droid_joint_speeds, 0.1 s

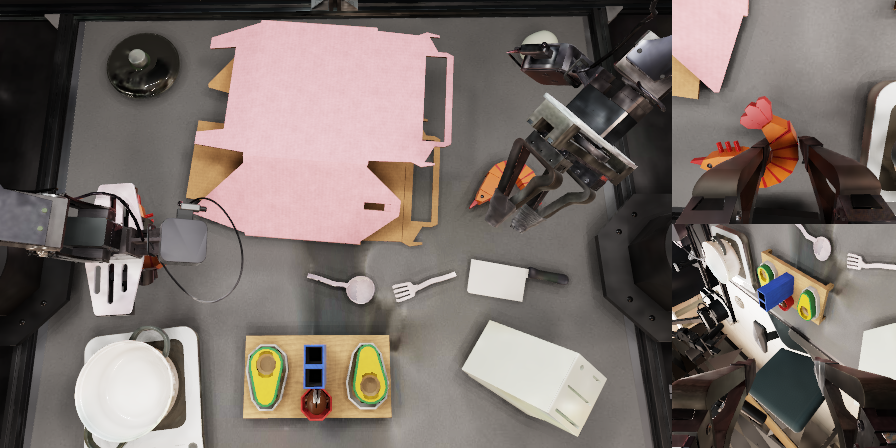R joints -35 -27 41 54 71 23, 12 -170 240, -53 60 -60, 1 -70 -71, 46. L joints -1 -16 53 5 54 -5, 7 247 61, 3 -3 -100, -100 -5 -3, 25. Camera -107 -8 698, 24 1 -97, -1 -100 -1

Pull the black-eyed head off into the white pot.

[-0.01, 0.02, 0.00, 0.00, 0.00, -0.02, 0.11, -0.37, -0.04, -0.19, 0.35, 0.08, 0.02, 1.00]
